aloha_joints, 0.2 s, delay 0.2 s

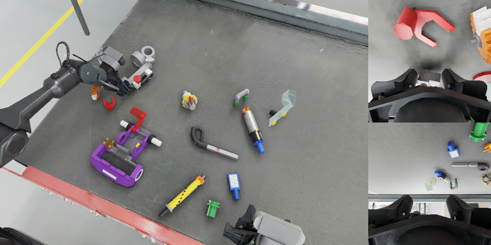R joints -19 52 -35 33 29 -41, 281 -328 179, 82 -3 -56, 4 100 0, 55. L joints 0 136 -116 -10 42 17, 591 203 26, 52 -17 -84, 28 96 -1, 42. Camera 131 -195 760, 46 17 -87, 35 -94 0
[-0.008, 2.370, -2.016, -0.183, 0.738, 0.294, 0.49, -0.337, 0.909, -0.618, 0.579, 0.498, -0.715, 0.64]

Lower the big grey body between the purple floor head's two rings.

[-0.065, 2.269, -2.031, -0.079, 0.779, 0.336, 0.00, -0.337, 0.909, -0.618, 0.579, 0.498, -0.715, 0.65]
